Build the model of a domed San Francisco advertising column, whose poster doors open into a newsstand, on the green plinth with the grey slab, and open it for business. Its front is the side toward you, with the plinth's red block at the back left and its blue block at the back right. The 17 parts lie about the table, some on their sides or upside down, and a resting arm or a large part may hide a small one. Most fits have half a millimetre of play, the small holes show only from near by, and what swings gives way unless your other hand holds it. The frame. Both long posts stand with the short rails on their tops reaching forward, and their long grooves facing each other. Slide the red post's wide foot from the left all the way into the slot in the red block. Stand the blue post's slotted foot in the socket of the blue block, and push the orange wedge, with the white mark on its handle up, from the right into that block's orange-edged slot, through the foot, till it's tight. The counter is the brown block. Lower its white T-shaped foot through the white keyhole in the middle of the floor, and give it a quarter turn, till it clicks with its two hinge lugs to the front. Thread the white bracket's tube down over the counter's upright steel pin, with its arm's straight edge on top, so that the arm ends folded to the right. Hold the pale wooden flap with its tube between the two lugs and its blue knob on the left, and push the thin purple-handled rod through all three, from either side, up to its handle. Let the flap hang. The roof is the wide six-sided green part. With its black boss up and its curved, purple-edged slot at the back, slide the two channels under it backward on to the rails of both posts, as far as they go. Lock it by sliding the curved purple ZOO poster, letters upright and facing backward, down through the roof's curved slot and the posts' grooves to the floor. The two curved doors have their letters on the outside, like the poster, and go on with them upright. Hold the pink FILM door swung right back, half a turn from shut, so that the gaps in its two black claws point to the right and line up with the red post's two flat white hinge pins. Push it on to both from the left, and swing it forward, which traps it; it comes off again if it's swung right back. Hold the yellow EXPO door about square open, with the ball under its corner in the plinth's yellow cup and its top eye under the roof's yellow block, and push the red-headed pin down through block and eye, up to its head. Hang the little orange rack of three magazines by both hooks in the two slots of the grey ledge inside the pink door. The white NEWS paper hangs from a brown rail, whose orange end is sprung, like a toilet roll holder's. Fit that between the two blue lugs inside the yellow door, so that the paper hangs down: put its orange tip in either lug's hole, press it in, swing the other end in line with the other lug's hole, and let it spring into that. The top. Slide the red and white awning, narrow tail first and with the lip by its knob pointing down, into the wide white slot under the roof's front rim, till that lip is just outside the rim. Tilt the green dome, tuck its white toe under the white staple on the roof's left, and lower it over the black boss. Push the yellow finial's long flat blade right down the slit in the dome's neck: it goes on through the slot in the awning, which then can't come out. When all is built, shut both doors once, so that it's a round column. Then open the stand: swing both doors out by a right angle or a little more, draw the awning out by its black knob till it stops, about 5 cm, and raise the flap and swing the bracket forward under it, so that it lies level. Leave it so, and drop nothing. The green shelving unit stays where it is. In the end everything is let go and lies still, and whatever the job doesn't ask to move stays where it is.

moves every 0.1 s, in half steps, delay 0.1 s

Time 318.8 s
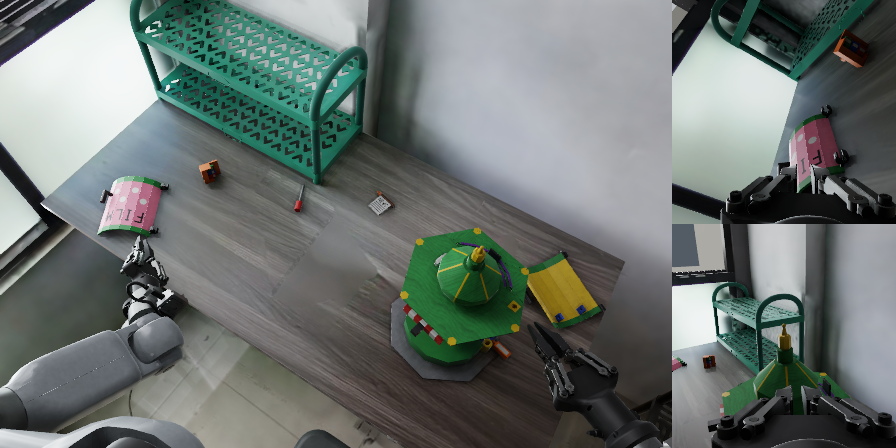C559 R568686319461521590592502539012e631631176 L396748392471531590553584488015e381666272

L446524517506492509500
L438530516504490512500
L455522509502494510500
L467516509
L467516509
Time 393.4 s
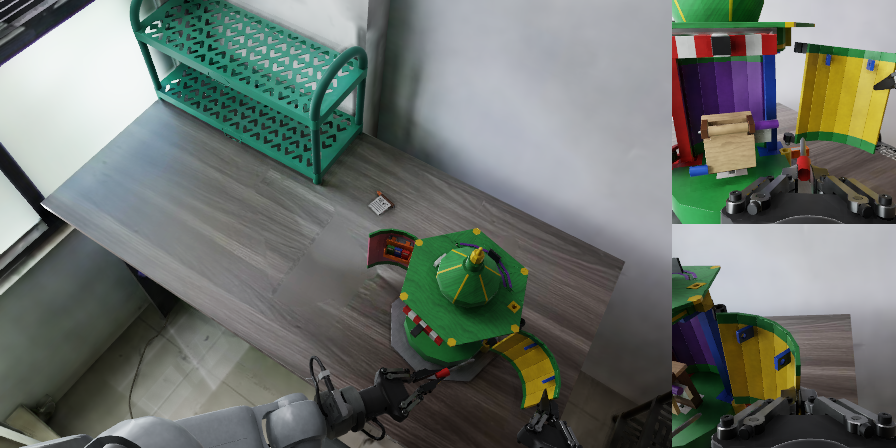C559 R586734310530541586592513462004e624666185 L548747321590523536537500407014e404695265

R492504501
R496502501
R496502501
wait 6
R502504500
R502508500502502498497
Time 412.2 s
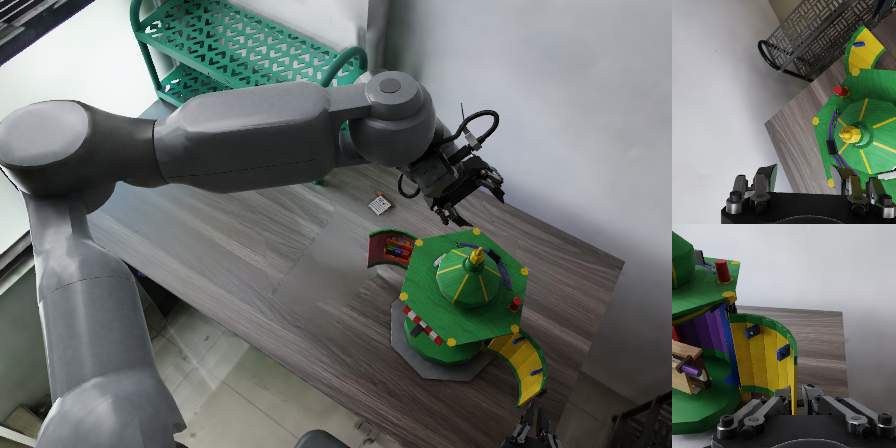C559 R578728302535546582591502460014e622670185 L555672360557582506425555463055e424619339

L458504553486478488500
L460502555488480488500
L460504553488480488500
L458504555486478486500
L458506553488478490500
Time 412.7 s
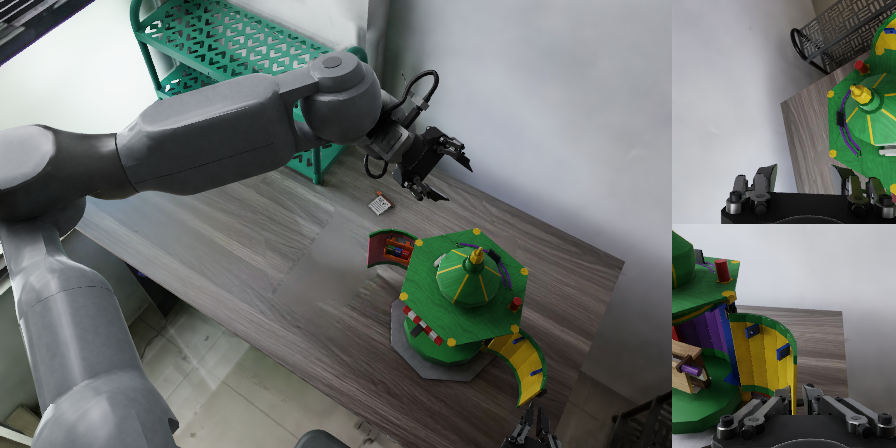C559 R578728302535546582591502459014e622670185 L545672375565575508441557443055e413625334

L458504553488480490500
L458502555486478486500
L456504556488478488500
L458506553488480490500
L456502556486478488500e481522485
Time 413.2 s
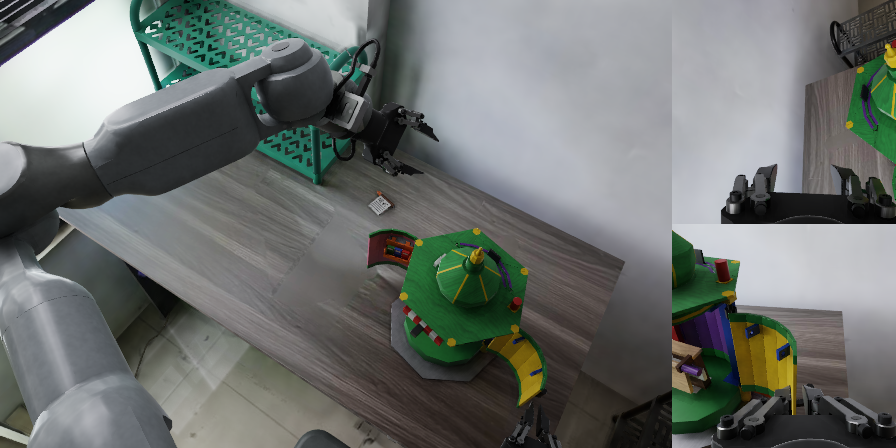C559 R578728302535546582591502459014e621671184 L535672388571569512459556428055e406628329

Re494506491 L456504556488478490500e482522487
Re494506491 L458506553488478488500
L458508555486478486500
L458510551488480490500
L461526549488478488500
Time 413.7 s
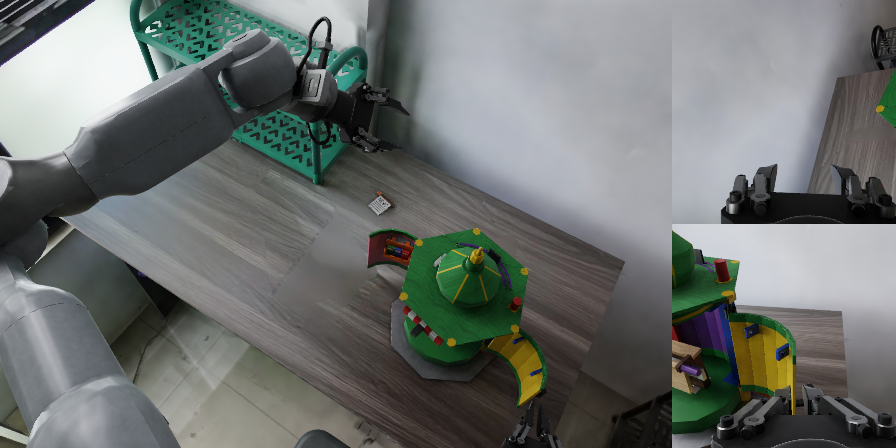C559 R578728302535546582591501459014e621671183 L526672400575563519477551417055e403631327

L463540547485474484500
L467542534488480490500
L479552520491484493500
L490564512489484492500
L483584509486482490500
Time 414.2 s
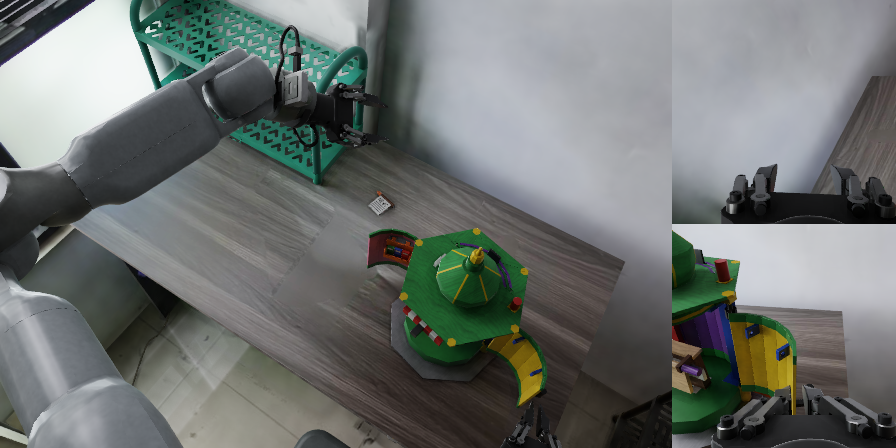C559 R578728302535546582591502459014e621671183 L521680410578556527499545411055e400633324

L487552506491488495500
L488554502491490497500
L495560505492486491500
L492584501489486492500e501532496
Re494506491 L493562497491492495500e502526498
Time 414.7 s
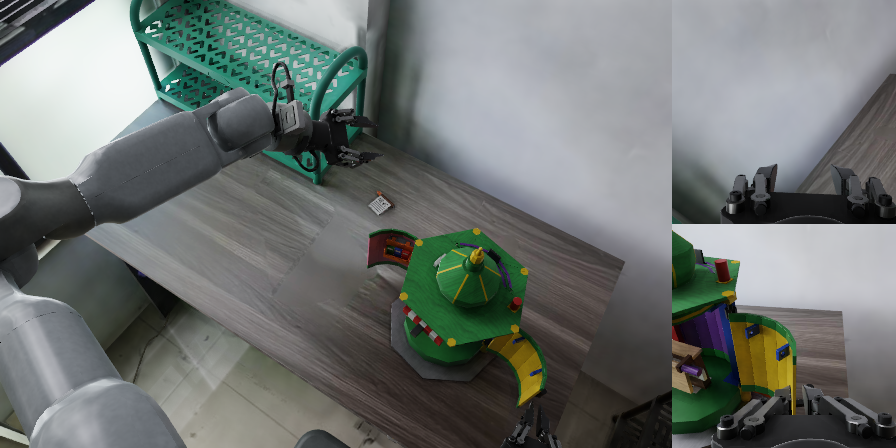C559 R578728302535546582591502459014e621671183 L519695412578553533513537408055e400636324

Re494506491 L496554503493490493500
L495562507492484491500
L492584499489484492500
L493560497491490495500
L494558501493490495500
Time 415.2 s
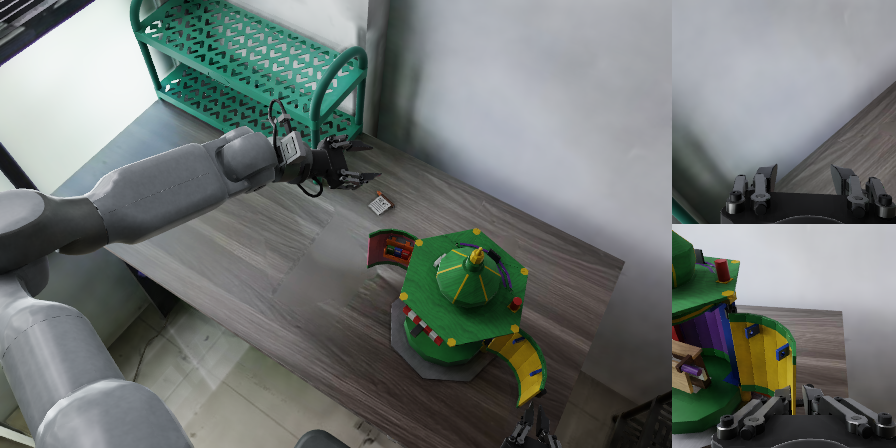C559 R578728302535546582591502459014e620672182 L518710413578549538526530408055e401642324

L495564505492486491500
L492586499489484492500
L492560499491490495500
L492558501491490495500e510532498
L493564507491486491500e514542498
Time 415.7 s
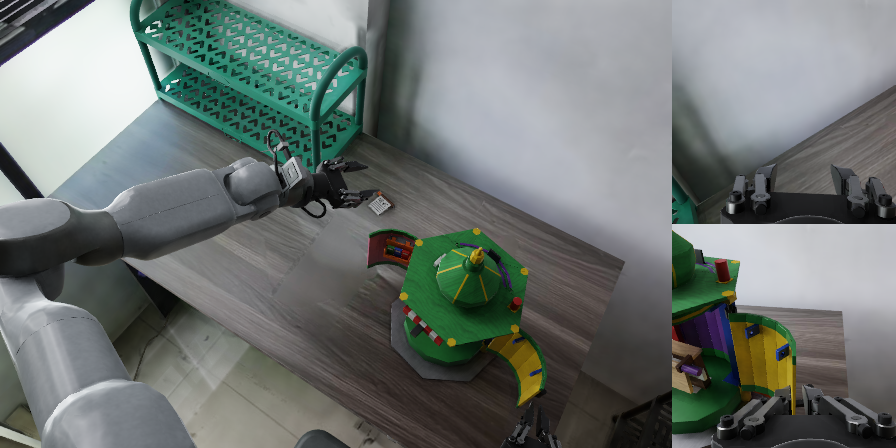C559 R578728302535546582591502459014e620672182 L517725415577546544538521410055e405649325

L492584501489484492500
L492556501493490495500
L490554504493490495500
L491564508492484491500
L492580501491484493500
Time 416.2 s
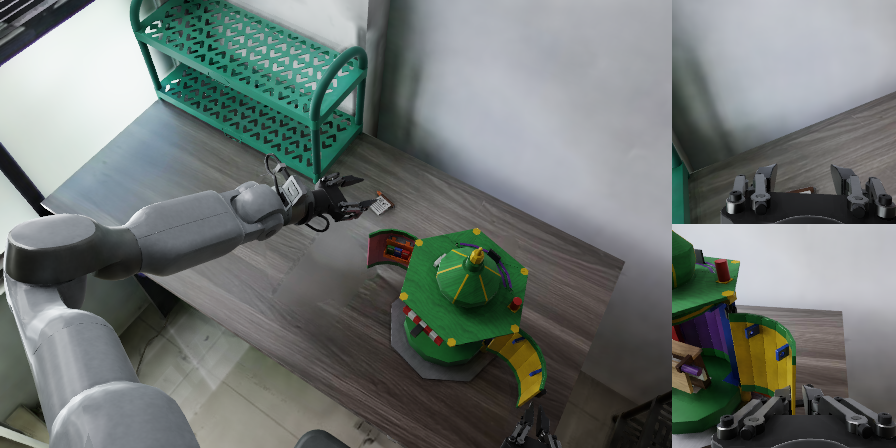C559 R578728302535546582591502459014e620672182 L517739416575544549549513414055e408656325

L492558499493490495500
L490544504493492495500
Re494506491 L491542506493490495500
Re494506491 L494542501495492497500
L494534501496494499500e511528490
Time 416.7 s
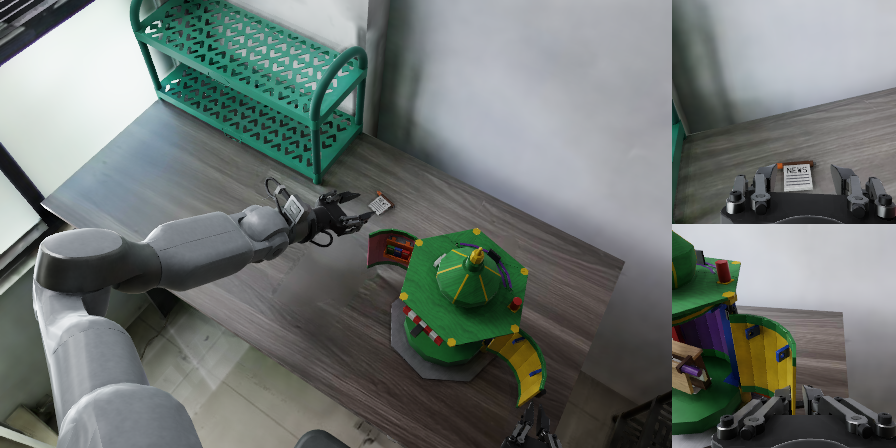C559 R578728302535546582591501460014e620672182 L516752416573543553557505418055e413663324

L492528503496494499500e507524491
L494522501497494496500
L496520499
L496520501498496498500
L496518501
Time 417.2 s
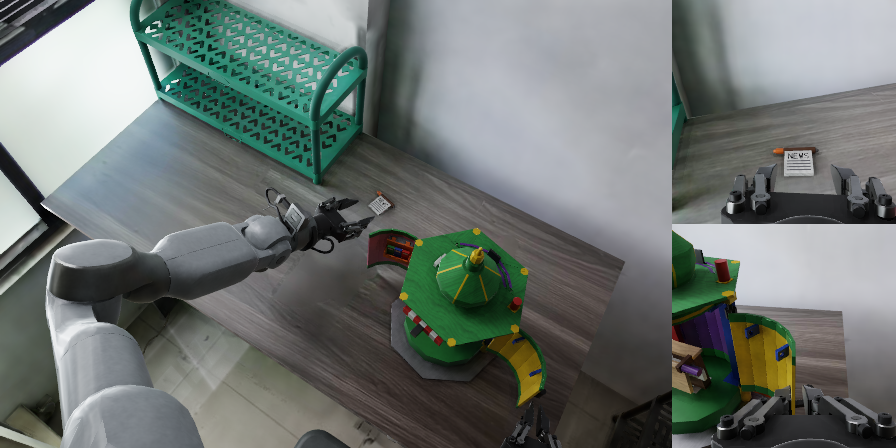C559 R578728302535546582591502459014e619673181 L515757417572543555560502420055e415668323

L496518499498496498500
L496514499
L498508498
L498504500
L496502501
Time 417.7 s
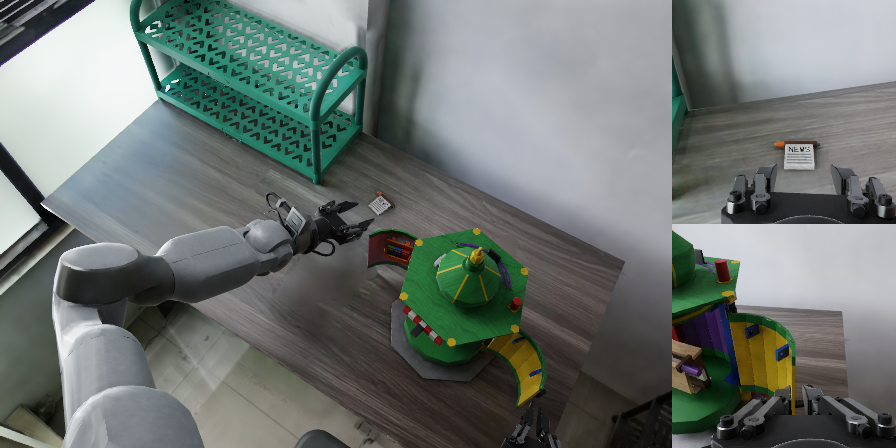C559 R578728302535546582591502459014e619673181 L515760417571543556562501421055e417670323

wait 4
L512514514
L524524524
L529522530
L519516527
L507510521500498500500
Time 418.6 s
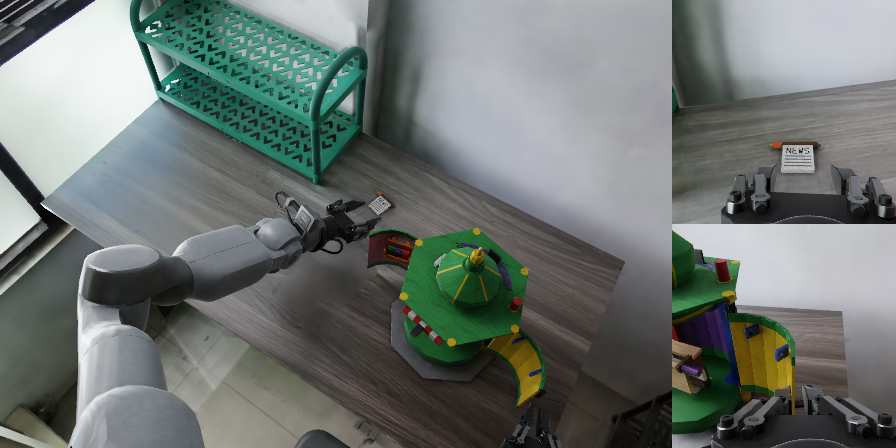C559 R578728302535546582591502459014e619673181 L520764421571543556562500422055e424674324

L511508516
L512506514
L512504514
L510504513
L510504513
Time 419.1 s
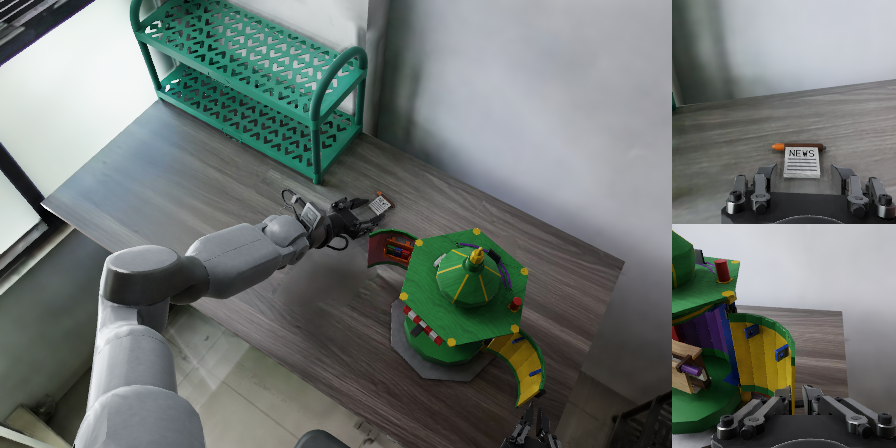C559 R578728302535546582591502459014e619673181 L522766424571543556562499422055e429676325

L512504512
L510504511
L503502508
hold
hold
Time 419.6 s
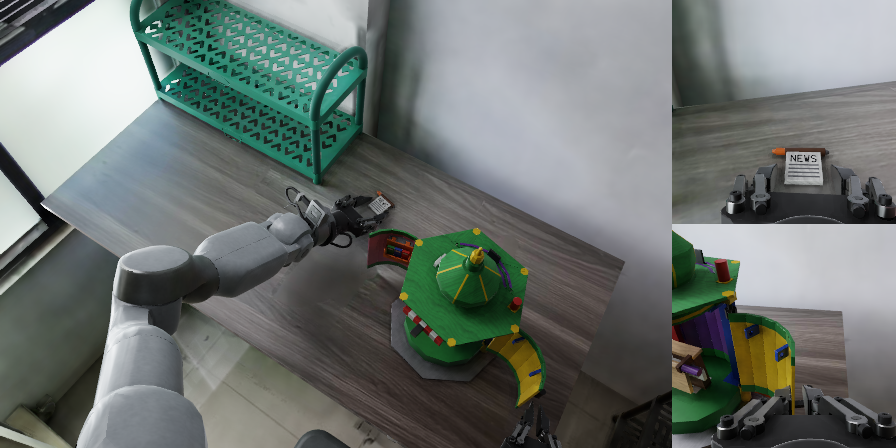C559 R578728302535546582591502459014e619673181 L524767426571542557563499422055e433677326

hold
hold
L502500500498500502460
L502500498498500502460
L502500498500502500460
L498500500500502500465
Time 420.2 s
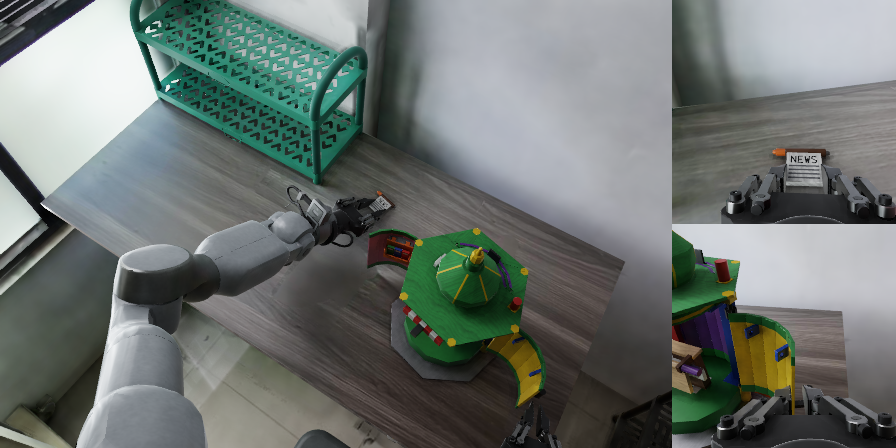C559 R578728302535546582591502459014e619673181 L524767426571543556562499422035e433677326

L496502501500500500465
L498502500500500500465
hold
hold
hold
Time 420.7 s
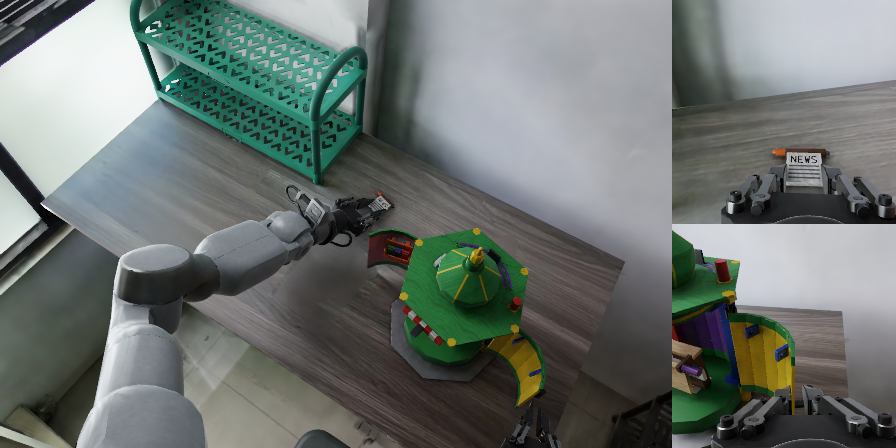C559 R578728302535546582591502459014e620671180 L524767426571543556562499421035e431676326

hold
R498506486508492497500 L495472495
R494510473514486496500 L492442491
R501528453509484494500 L493420493
R505522467503490495500 L507444495
R507522468503492495500 L495458479
R497514470512486496500 L470462462
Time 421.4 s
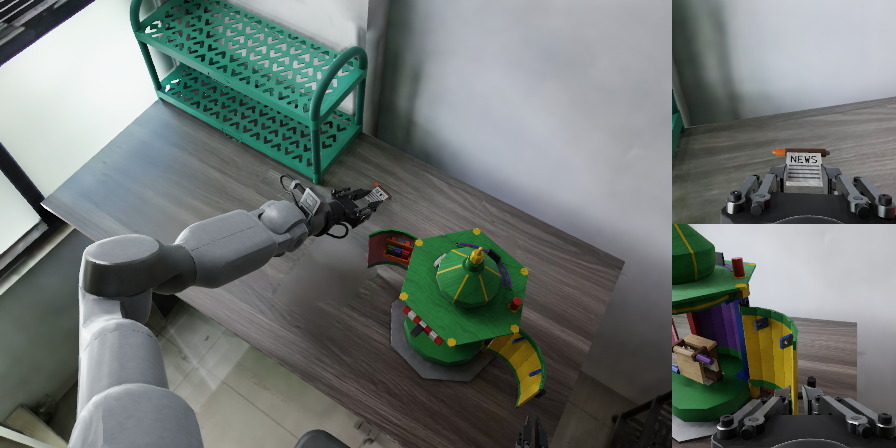C559 R576729297526535590596503471014e621665173 L522755423571543556562500421035e422669326

R499524458511484494500 L453458457
R505522467505490495500 L476470467
R503522469505490495500 L494460473
R497514468512486496500 L494440477
R499524458509484494500 L487424480e450466480
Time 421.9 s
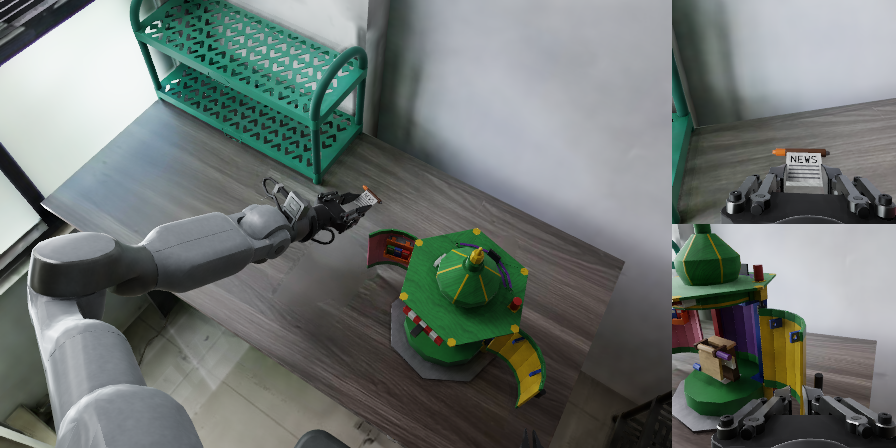C559 R575731291516525596598503482014e621660169 L514747417571544556562500422035e411663323

R503520469505490495500 L497446484e469482485
R506514485 L506446487
R501506496 L504438487
L505416493
L509438494
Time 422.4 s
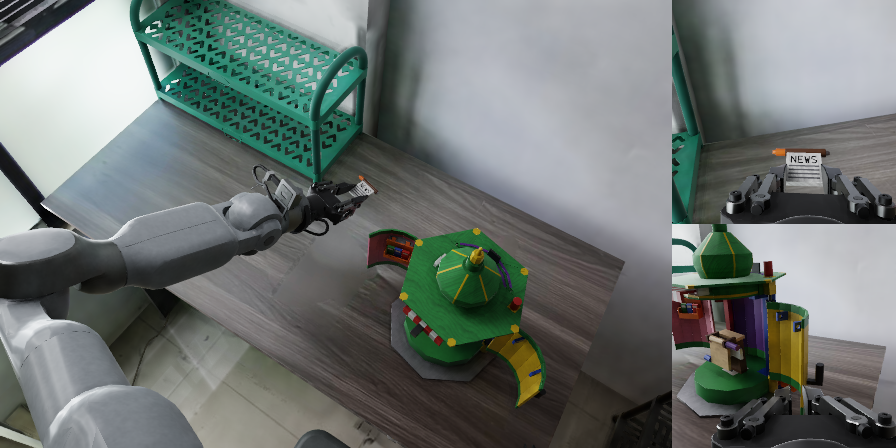C559 R575734286511521597599501488014e621658167 L512731414570544556562500422035e402655320

L509440492
L505434491
Re494502491 L505414495
Re494502489 L507440495
L507440493
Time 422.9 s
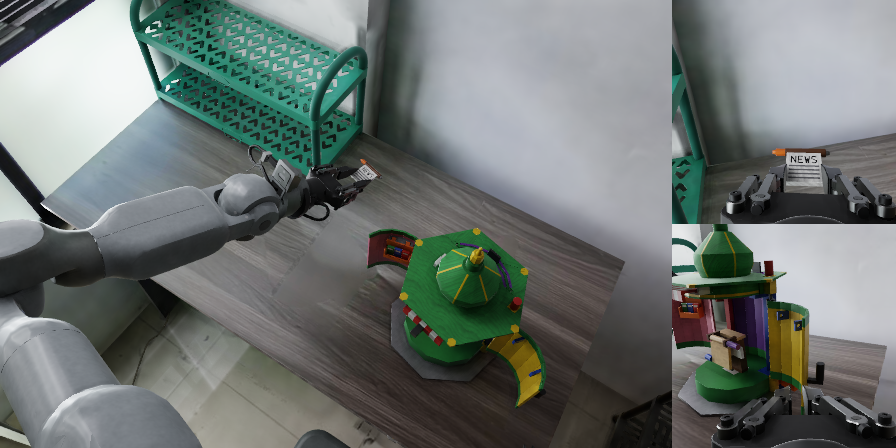C559 R575734286511521597599501488014e621658166 L513716412571543556562500422035e397649318

L505432491e484486488
L505412495e482484487
L507444493
L505448491
L504436489
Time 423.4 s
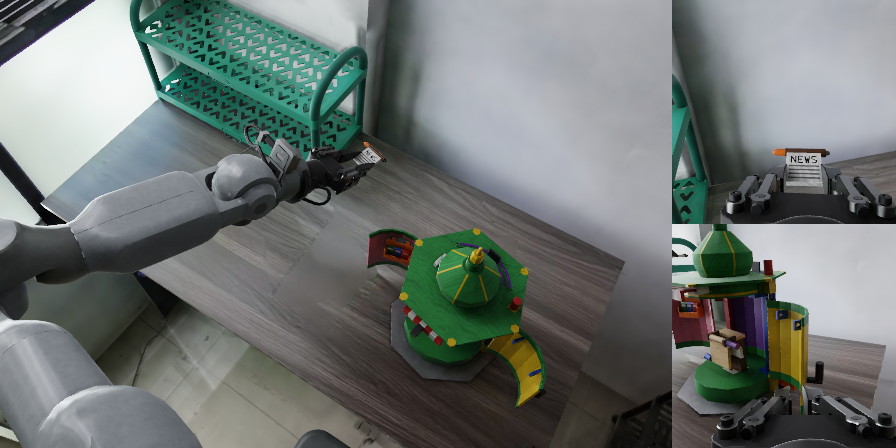C559 R575734286511521597599501488014e621659166 L514703410571544555562499422035e394645316

L505412495
L505438495
L505440493
L503434491
L505414493
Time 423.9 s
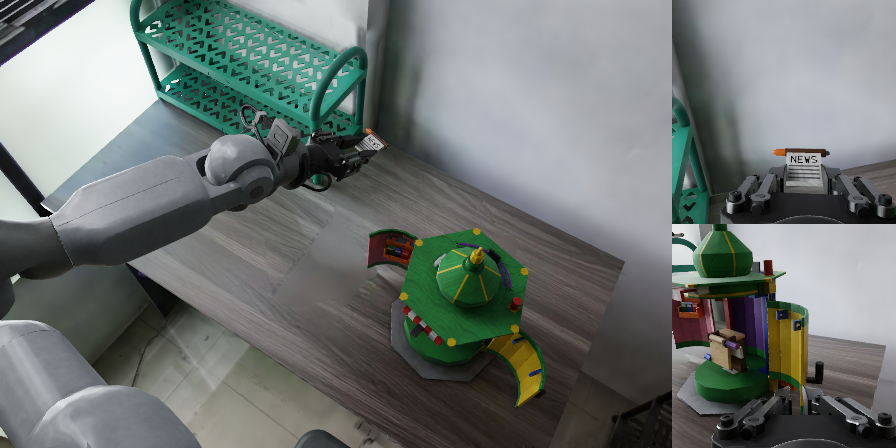C559 R575734286511521597599501488014e621659166 L514689408571544555562499422035e392641315

L503440495
L508442487
L509436478502502500490
L512418474504504497490
L508446485
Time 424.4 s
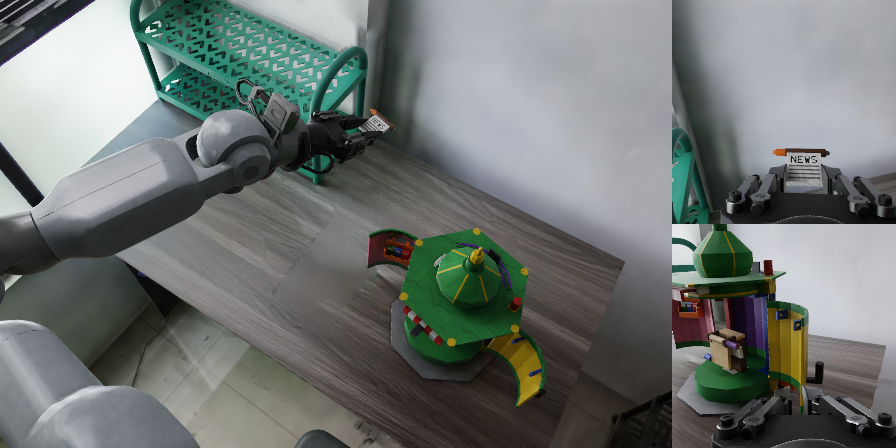C559 R575734286511521597599501488014e621659166 L515674405571544555561499421035e390638314

L515464467503506495490
L521474444505510493490
Re494502491 L527474431505512493490
Re494502489 L519486452501508496490
L521494452501508496490
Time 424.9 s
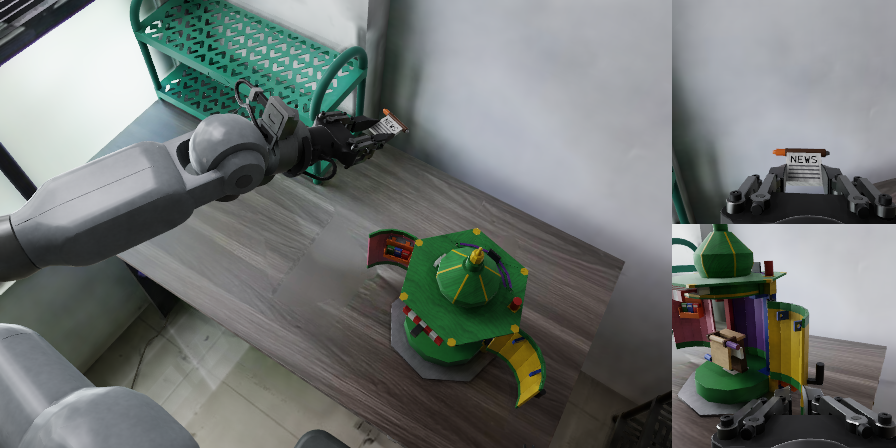C559 R575734286511521597599501488014e620659165 L520665394577539551556499417035e387634310

L523498440503510493490
L530502424503514493490
L520504446501510496490
L520500448501508496490
L523498440503510493490
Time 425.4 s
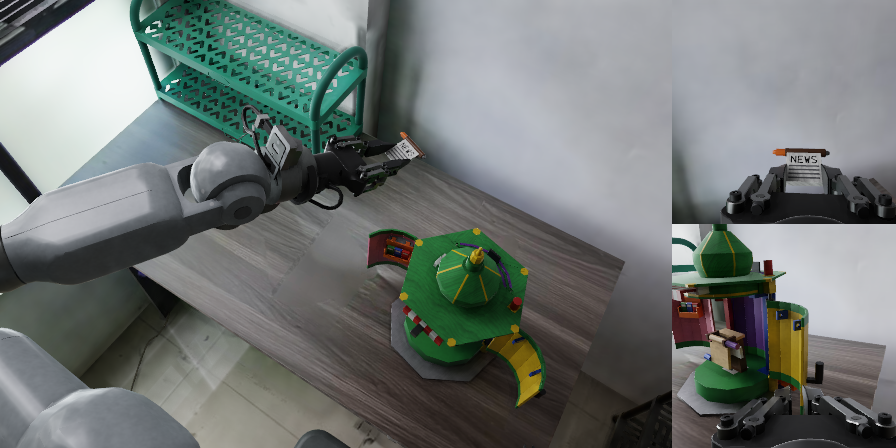C559 R575734286511521597599501488014e620659164 L525665381582533546549498413035e385631308

L530500424503514491490
L518504448501508496490
L518504448501508496490
L524498437503510493490
L528502425503514493490
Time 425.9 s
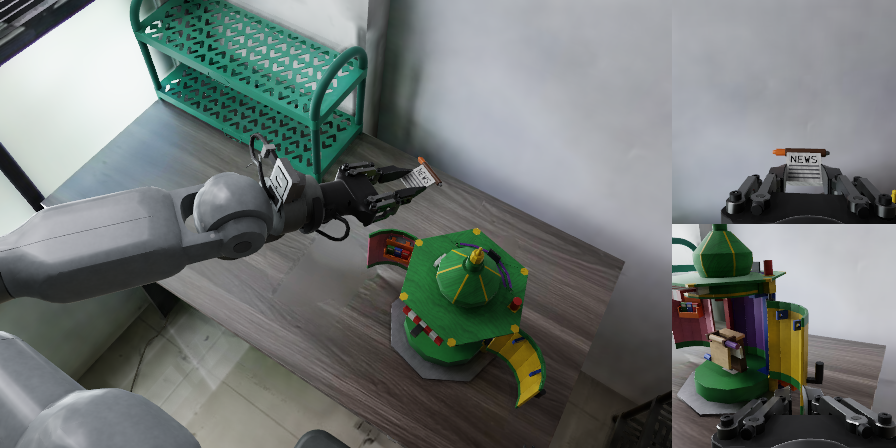C559 R575734286511521597599501488014e620659164 L530664368587528540542497409035e384629306

L518500448501510496490
L518502450501508496490
L524498437503510493490
L528502423501514492490
L520500448501510494490
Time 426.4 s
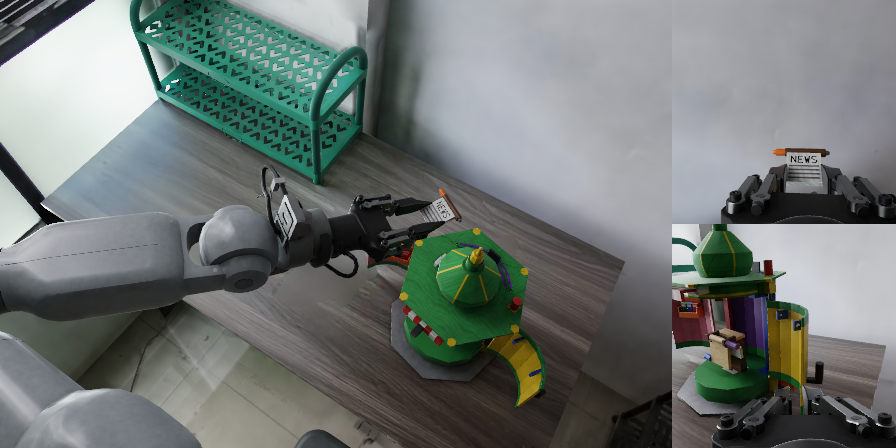C559 R575734286511521597599501488014e620659164 L537664352593521531533498406035e384629306

L520502448501508496490
L526498437503510493490
L530498420501514492490
Re494502491 L520500446501510494490
Re494502491 L520500448501508494490
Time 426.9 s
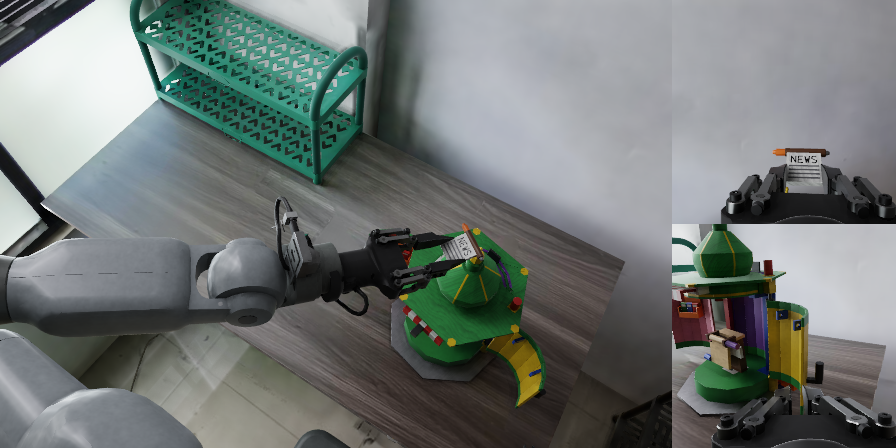C559 R575734286511521597599501488014e620659164 L542664339596516525525498403035e385631307

L525498439503510493490
L528498423501514492490
L518498448501508494490
L518500448501508494490
L524498437503512493490
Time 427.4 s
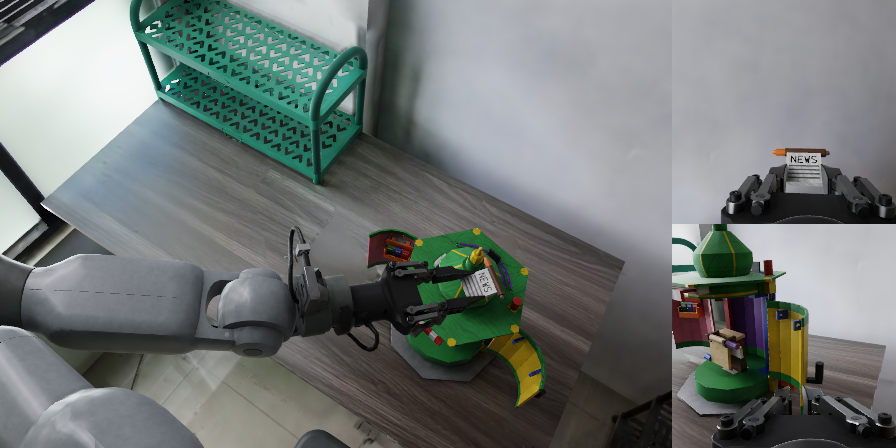C559 R575734286511521597599501488014e619659163 L547664326598510518518500402035e388636310

L528498425501514492490e515552508
L518498450499508494490e511542502
L516502451499508494490
L523504440503510493490
L526506425503514491490
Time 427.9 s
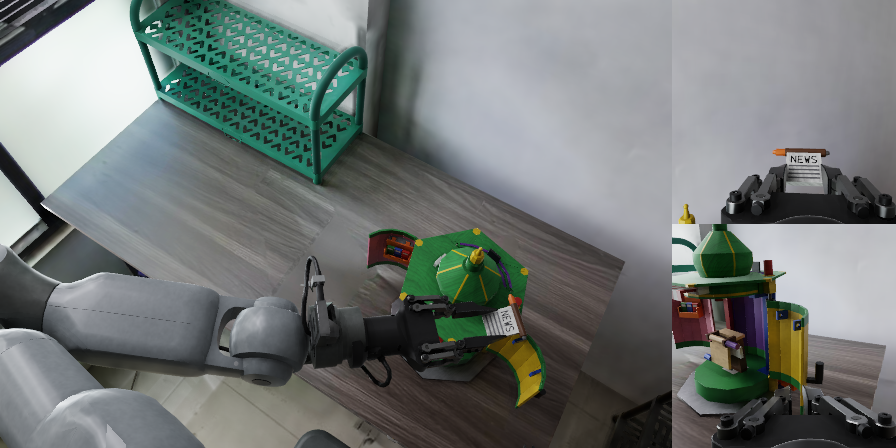C559 R575734286511521597599501488014e619659163 L553665312600505509509501400035e391646312

L516504451501508494490
L508532474499506496490
L505556483499506496490
L504576487500506498490
L498574502
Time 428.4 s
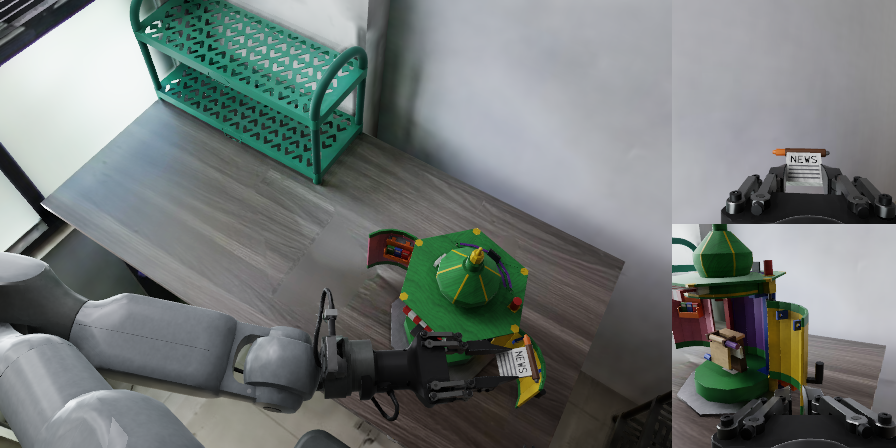C559 R575734286511521597599501488014e619659163 L556674302600499500500503400035e395656312

L493574517
L492574524e499524484
L494550515e500520486
Re494502491 L493548517
Re494502491 L493556519
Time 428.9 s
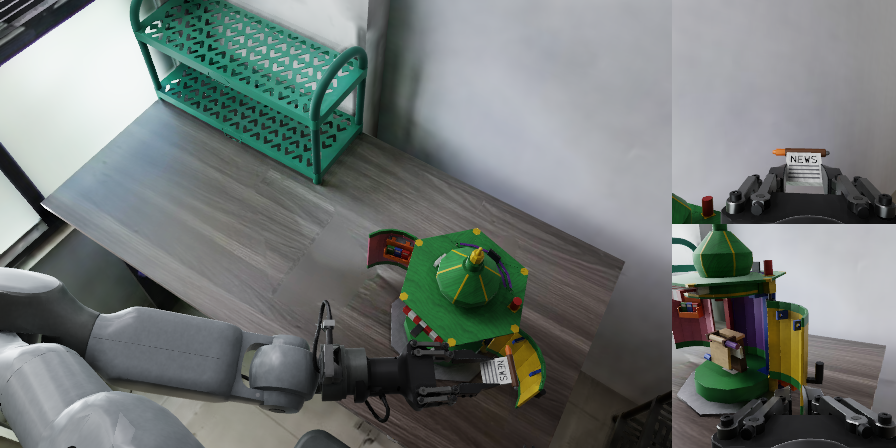C559 R575734286511521597599501489014e619659163 L555689306600499500500503400035e395661310

L491574522
L492550515
L492550515
L493558517
L491568520
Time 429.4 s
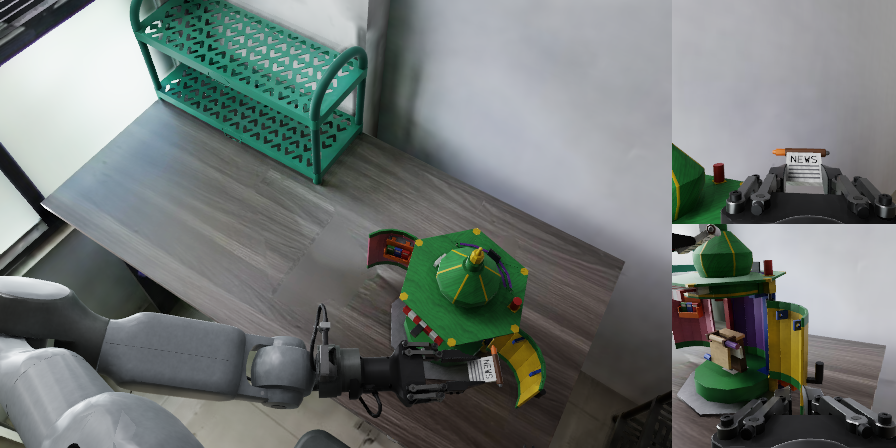C559 R575734286511521597599501488014e618660162 L553702310600499500500503400035e397664309

L491568520
L491570522e509534482
L493558517e507530483
L500556522
L508560523
